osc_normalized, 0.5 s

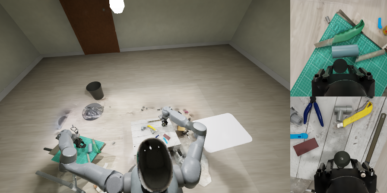R 562 -215 73, 0 0 -100, 93 37 0, 47. L 391 701 92, -1 -11 -99, -98 -19 3, 39. Camera -51 26 1340, 65 -3 -76, -9 -100 -3

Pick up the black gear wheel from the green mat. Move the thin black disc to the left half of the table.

[-0.162, 0.329, 0.004, 0.002, 0.005, 0.175, 0.28, -0.004, -0.359, 0.114, -0.255, 0.004, 0.005, 0.44]
